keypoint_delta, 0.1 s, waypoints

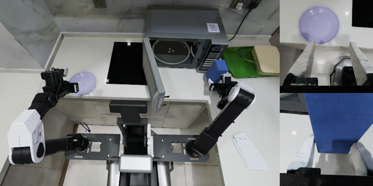R 463 787 535, -1 32 95, 100 2 0, 61. L -371 666 437, 2 67 74, 100 0 -3, 60. Camera 888, -2 87 49, 100 2 0

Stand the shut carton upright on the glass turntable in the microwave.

R459487492513495503491493503 L500500501497501498506501499
